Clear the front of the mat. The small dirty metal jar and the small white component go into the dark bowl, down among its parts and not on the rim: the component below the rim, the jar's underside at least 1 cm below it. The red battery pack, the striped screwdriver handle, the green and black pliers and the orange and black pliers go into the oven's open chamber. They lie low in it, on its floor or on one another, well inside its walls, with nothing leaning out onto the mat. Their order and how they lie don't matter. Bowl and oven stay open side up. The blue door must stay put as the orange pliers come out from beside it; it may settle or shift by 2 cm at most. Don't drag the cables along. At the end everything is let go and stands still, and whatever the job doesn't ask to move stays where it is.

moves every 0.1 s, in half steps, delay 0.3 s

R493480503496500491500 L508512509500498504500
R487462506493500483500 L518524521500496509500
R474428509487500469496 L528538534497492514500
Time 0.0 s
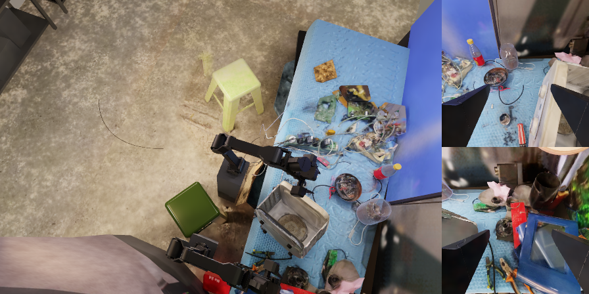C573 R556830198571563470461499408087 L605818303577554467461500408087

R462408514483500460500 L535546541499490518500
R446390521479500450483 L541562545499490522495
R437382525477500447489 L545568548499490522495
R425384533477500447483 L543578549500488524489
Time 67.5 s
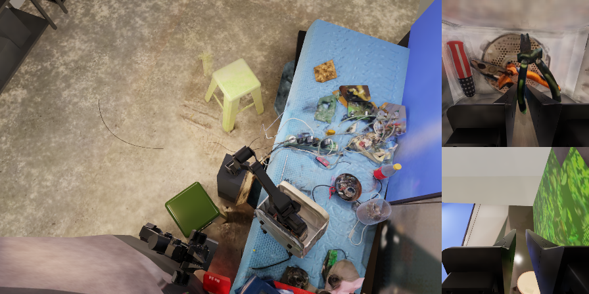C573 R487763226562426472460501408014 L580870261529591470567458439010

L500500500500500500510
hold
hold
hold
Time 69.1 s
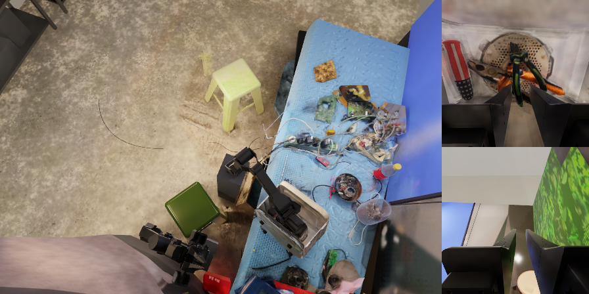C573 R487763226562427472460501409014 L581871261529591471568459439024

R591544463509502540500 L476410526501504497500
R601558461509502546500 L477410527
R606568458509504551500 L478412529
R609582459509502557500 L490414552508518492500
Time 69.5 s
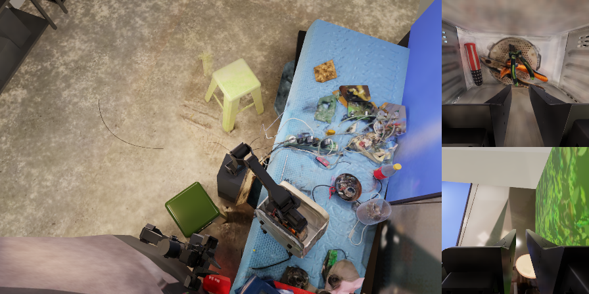C573 R502769220576443468459496409014 L577854266529591470568458439024

R607590460510500559500 L504418575516536487500
R599604466508498560500 L523424599524552479500
R589612470508498560500 L535432611529560477500
R579622477508496564500 L556460615531566476500
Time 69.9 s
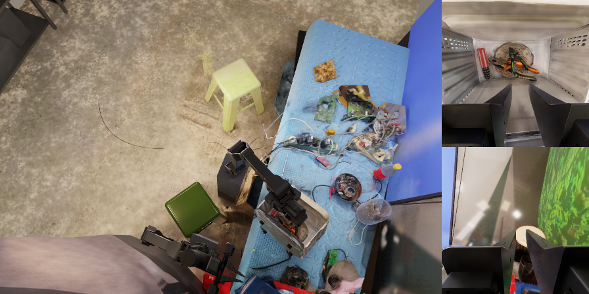C573 R523784212590477464460487409014 L574836274530591471561458432024

R570626481508496564500 L571484613530568478500
R557632486509492566500 L586520602533572486508
R550638489509492566500 L592540593535574489508
R535642496510490568500 L593568575539576499511
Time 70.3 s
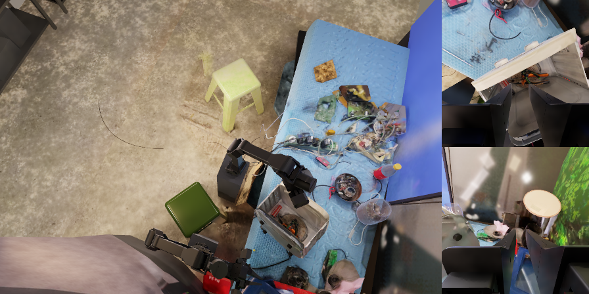C573 R540808207592519466470477407014 L583825297532591475520467408024

R525638502510488568500 L592582562543578503506
R509634505512486567500 L590596548545578509511
R500632509512484567500 L588602543546578511506
R488612514512484558500 L586604537544576511511
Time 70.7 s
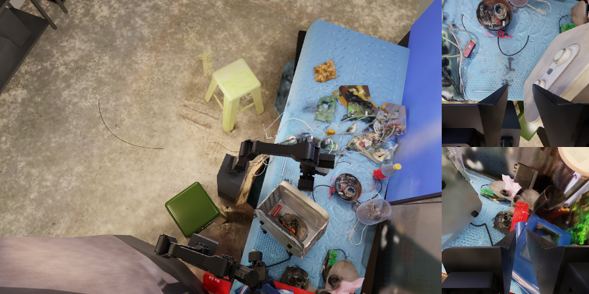C573 R548834205577557473486473405014 L599832313526594479475486404034

R481600517512486554500 L588608536547574512506
R487584516508490538500 L587606534547574512508
R498578516506494528500 L586606533547574512500
R507570517503496516500 L578598529542566512500
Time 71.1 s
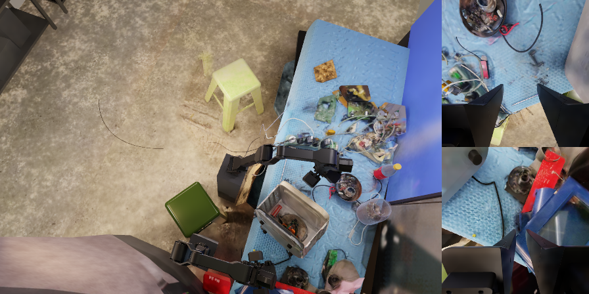C573 R547859207546588485508480402014 L617852322513599498429508430048

R510564518501498508500 L571588528540562511500
R511554515 L560570522532550508500
R513544514 L551558517527542508500
R508530509 L535538511518528505500
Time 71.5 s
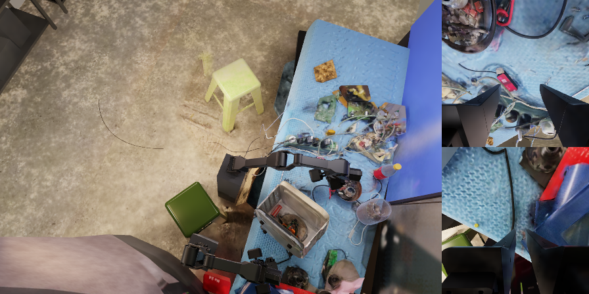C573 R545876211526596492517487402014 L636875329510596526403514483055

R508524508 L525528507512520503500
R503514503 L513512505507510501500
R500506500 L504504500
hold
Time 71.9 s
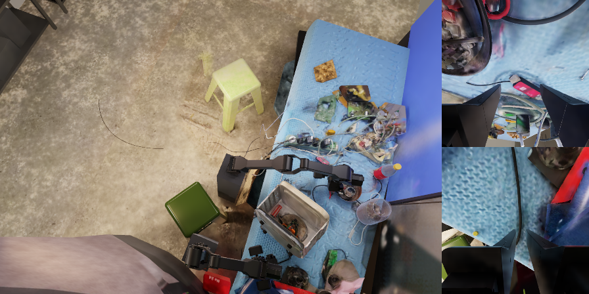C573 R547884214526596492517487402014 L645886332513592537401510511055

hold
hold
hold
hold
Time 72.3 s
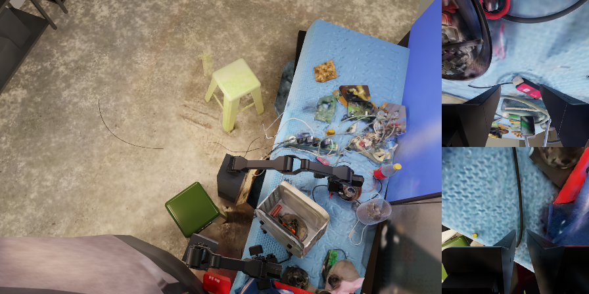C573 R548885214526596492517487402014 L646887332514591539401509514055

R504514498 L501514508499498503495
R508528499 L503526518500498504495
R509534496500502500500 L504532520502498504492
R509532496 L504532520502498504500
R509528496 L502530514
R507528497 L502528514502498504500
R506522498 L503524512
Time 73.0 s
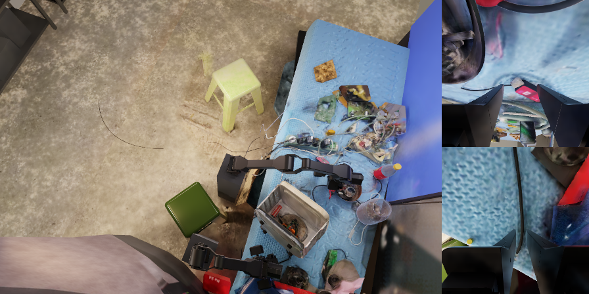C573 R549889214526596492517487402014 L646891335512591539401507513047

R504518498 L504518509502500504500
R502510499 L502510504
R500504500
hold
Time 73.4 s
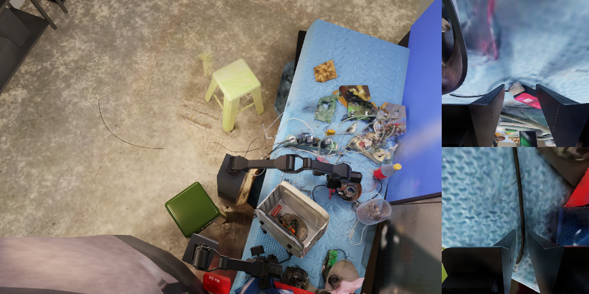C573 R550895213526596492516487402014 L647896338509591540401505512044

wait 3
L492500501
L487500499
R500500500500502500496 L481502495498502501500
L479500492
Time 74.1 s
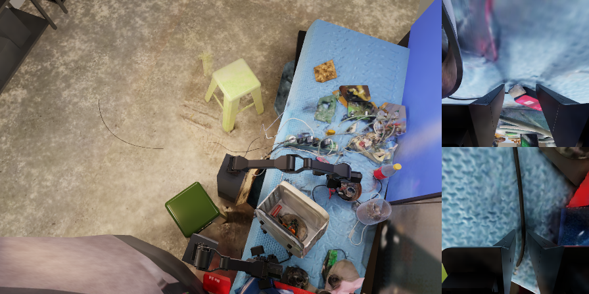C573 R551896213526596492516487402014 L647898338508591541401504512044

L471500489499508503500
L468500486500512504500
L464502487500516504500
L465502494502518504500
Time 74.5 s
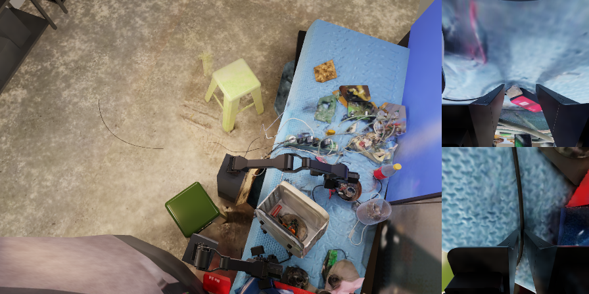C573 R550896213526596491516487402007 L644898338509591540401504513044

L464502498502520504500
L466502502501522502500
L468500507501522502500
L469502509501524502500
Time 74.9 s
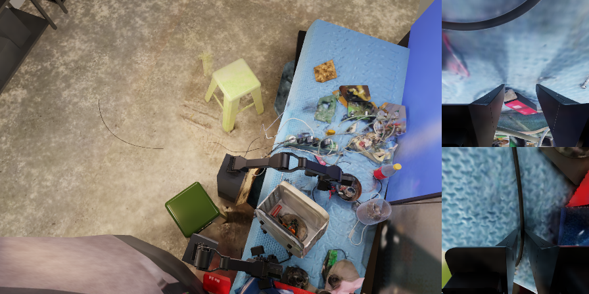C573 R550896213526596491516487402009 L637898335510592539403501523044

R498502501501500502491 L474500509501522502500
R500500500501500502491 L478502510499518503500
L489500505499510503500
L497500503
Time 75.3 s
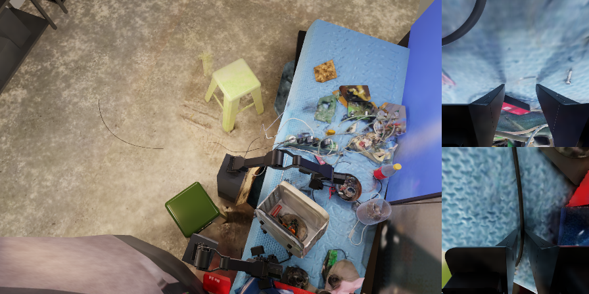C573 R550896213525596491516487402007 L630898336516591537408500540044

hold
hold
hold
hold
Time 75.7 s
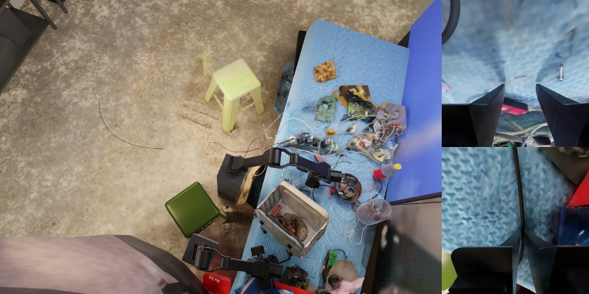C573 R550896213525596491516487402004 L628897337517592536411499545044

R501490508499504498497 L512498493501494497505
R503480516500510500497 L523496483501488497505
R503484523500520500497 L533494481501482497506
R504494524500526500497 L538496481499480498500
R502500525500530500497 L536500489498482496500
R504498524500530500497 L533504495499486498500
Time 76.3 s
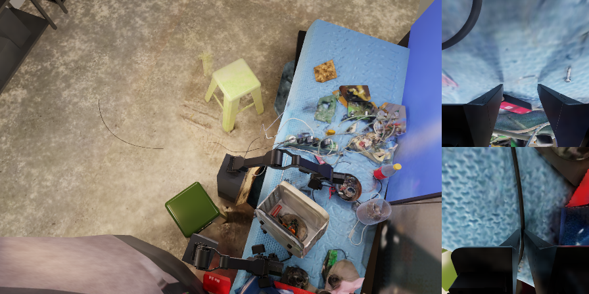C573 R551894215525596490511487401004 L631897335516591537409500541049

R501502523500530500497 L526504504501490497500
R503502523500528500497 L521502513501492497500
R502510514500518500497 L512504519
R501516508500510500497 L507504521
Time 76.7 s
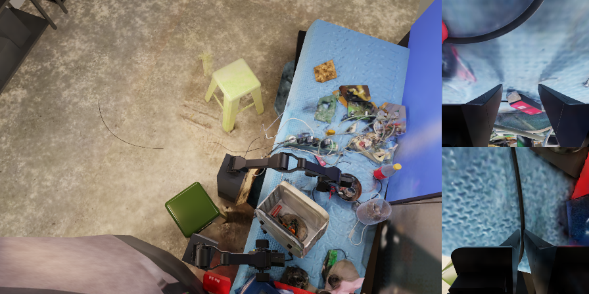C573 R551893219522596485494486401004 L638897333514591538405502531050

R499514503500502500514 L504504520
R498506501500500500512 L503504518
R500500500500500500510 L502500510
L500500504
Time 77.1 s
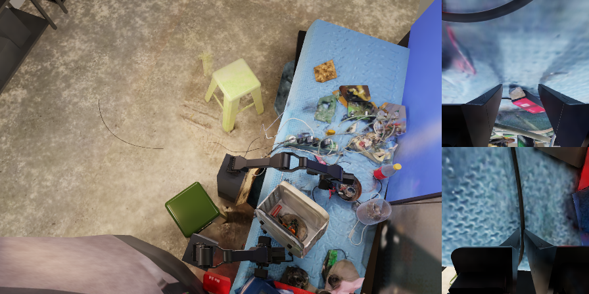C573 R552895222520596481480485403004 L640898337513591539404502527050

hold
hold
hold
R493480499 L497500503
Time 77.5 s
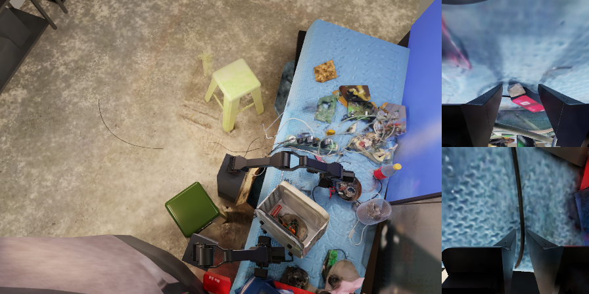C573 R552896222520596481480485403013 L641898339513591539404502527050

R488460497 L493500505
R480438489 L492500508
R471428484 L492502508
R468414470498500496500 L491502504
R464404461499500492500 L489500500
R486380462496502465500 L489500500
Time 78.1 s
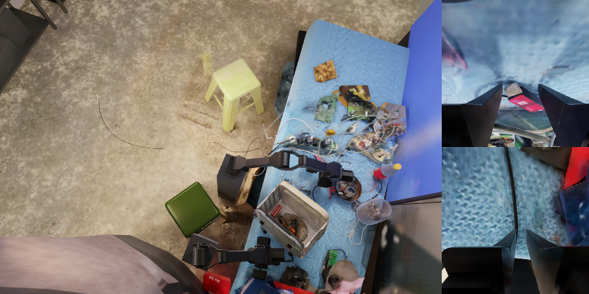C573 R549887221520596481479485403013 L640898339513591539404502528050

R509364470493504440500 L487500501
R521342473489506420500 L487500499
R519330474487506410500 L485500500500502500500
R495320483485504410500 L485500500
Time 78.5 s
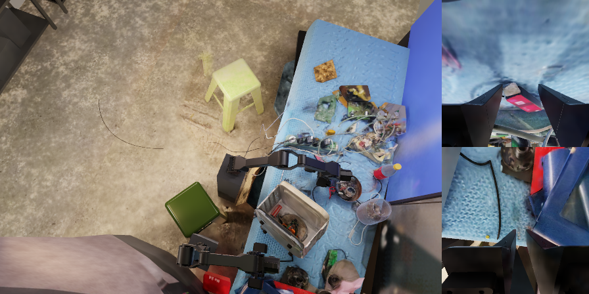C573 R545866214534592479477487404013 L638898340513591539404502528051

R471320489483504416500 L485502500501504502500
R444326496480504419500 L485500500
R426332501479504422500 L483500501501504502500
R408342514476504425500 L483502501501506502500
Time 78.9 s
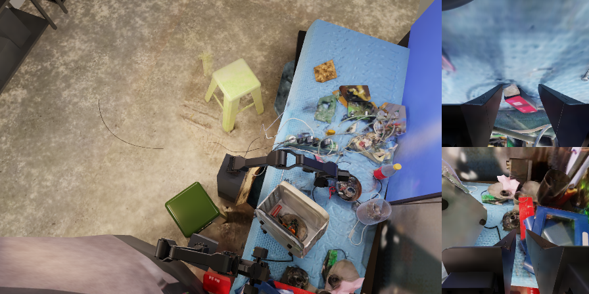C573 R549837210575560471468495406013 L635898339514591539404502529051

R393350520475504428500 L484502503501506502500
R380370530475504432500 L484500503501506502500
R372382536475504437500 L484500503501506502500
R376404541475504443500 L485502505501506502500
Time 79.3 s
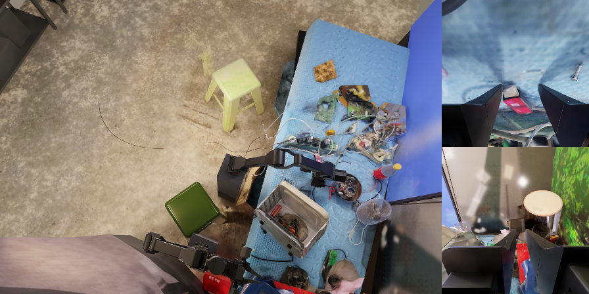C573 R535798210593501464464502407013 L632898339514591539405501532051

R381420538478506449500 L486500504500506500500
R398444542480502459500 L487500506500508500500
R406458539484502463500 L487500506501508502500
R424470531487502471500 L487502506501506502500
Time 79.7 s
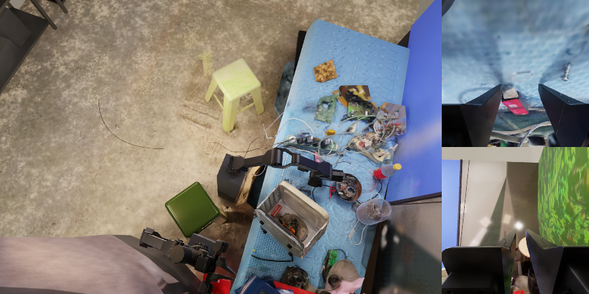C573 R512775215583458464461502408013 L629898339515591539407500536051

R437476525490502476500 L487504506501506502500
R456484519491502484500 L488502507501506502500
R469488513493502490500 L490502507501506502500
R485494506498500494500 L493502503
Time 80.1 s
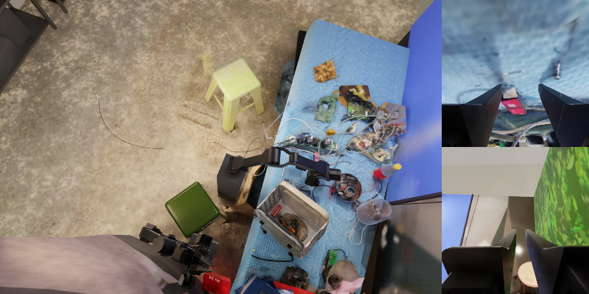C573 R493765223568433470460501408013 L627898340517591538409500541051

R494498502
hold
hold
hold
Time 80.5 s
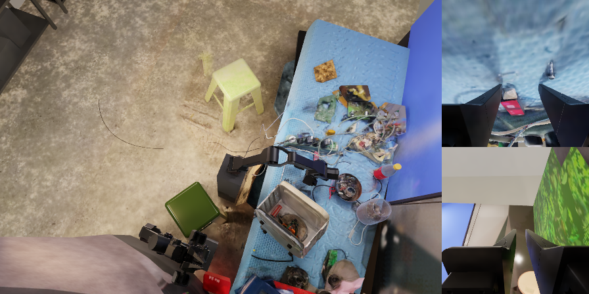C573 R487763226562426473460501408013 L625898341518591538410500544051

hold
L512498497500504496500
L523496492501508493500
L531496495501510493495
L531494502503510492495
L522498515501506493500
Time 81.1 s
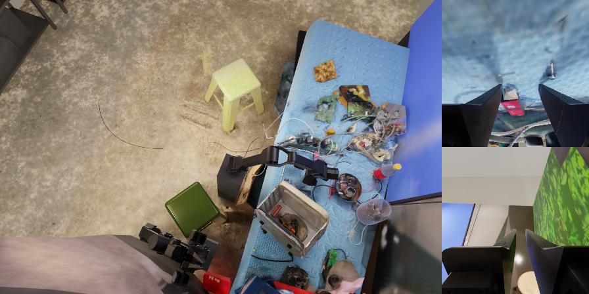C573 R487762226562426472460501408013 L625898341518591538410500544051

L512500523502504495500
L507500527
L507498521503504497500
L505498511
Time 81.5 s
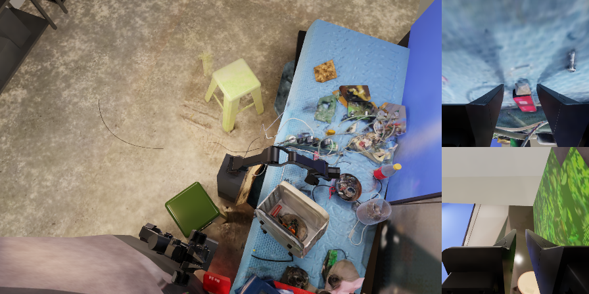C573 R487762226562426472460501408013 L631898342526589537413504550046

L502498504
hold
hold
hold
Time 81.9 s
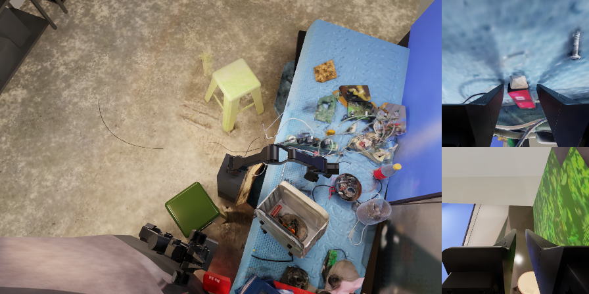C573 R486762226562426472460501408013 L632898346527588538415504552046

hold
L504498505
L504498509
L503498507500500500460
L501500502500500500460
L502500499500500500469
L499500498500500500471
L500502500500500500471
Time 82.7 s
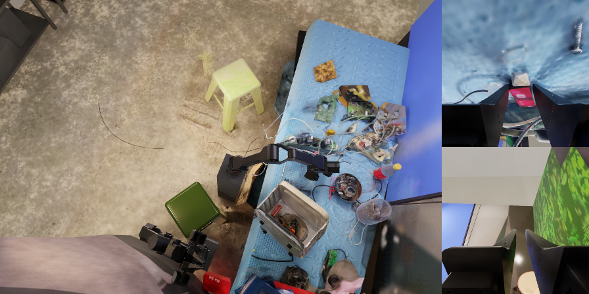C573 R486762226562426472460501408013 L632897347528588538414505551031

L500502500500500500471
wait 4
L493494488
L487490475
L481486456498502501490
L475484448496502500490
L472476440494500501490
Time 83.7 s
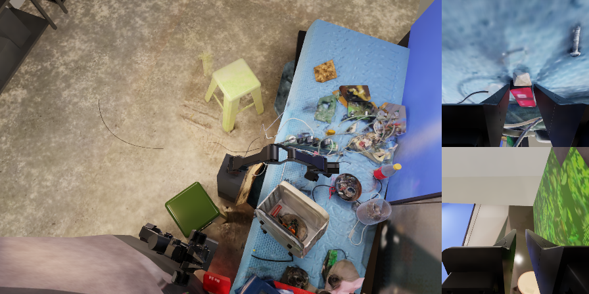C573 R487763226562426472460501408013 L632897345527588538414505551030

L474468439
L477446447494500501490
L478428453492502501490
L478400475478506505490
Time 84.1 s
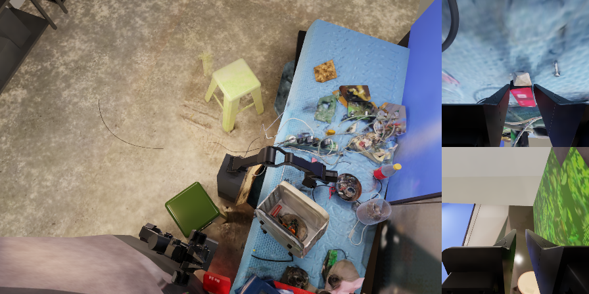C573 R487762226562426472460501408013 L627894335527589536415505552030

L480384494465510509490
L470376491461514506490
L458378479468514501490
L447384464473514494490
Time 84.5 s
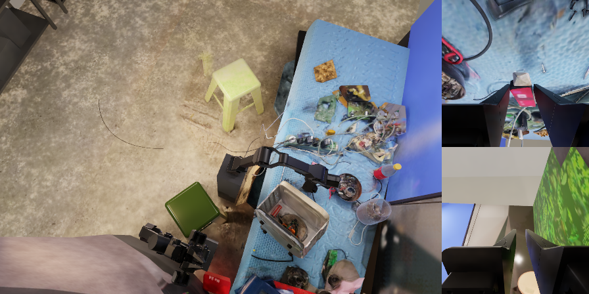C573 R487762226562426472460501408013 L622878327525593526415508553030

L442390456476514491490
L435396450480512489490
L432400444482512488490
L430404439481510486490
